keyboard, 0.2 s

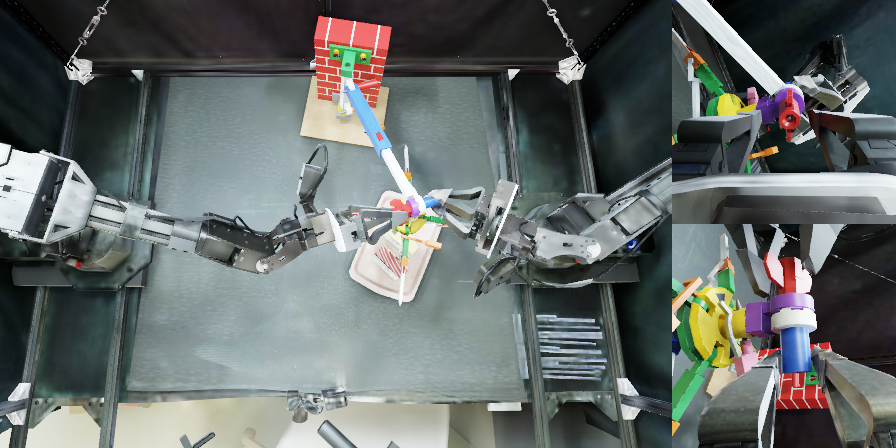R 167 614 187, -88 27 39, -13 -93 35, 18. L 104 620 165, 94 2 33, 15 -92 -37, 39. Camera 877, 1 97 23, 100 -1 0

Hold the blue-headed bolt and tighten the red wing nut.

R> x18 L> r1 x39
